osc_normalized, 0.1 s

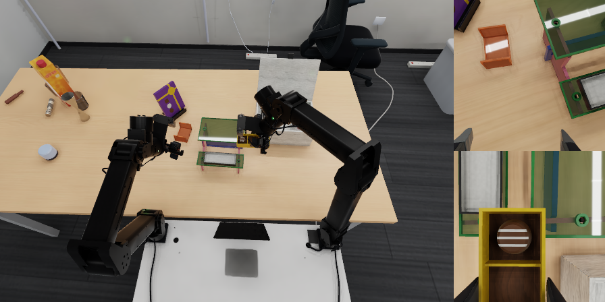R 310 -35 161, 12 37 -92, 99 -4 11, 44. L 263 260 190, 62 -22 -76, -33 -94 0, 60. Camera -189 31 905, 51 3 -86, 4 -100 -2

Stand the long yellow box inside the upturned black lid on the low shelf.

[-0.036, 0.066, -0.017, -0.005, -0.010, -0.002, 0.24, 0.000, 0.000, 0.000, 0.000, 0.000, 0.000, -0.38]
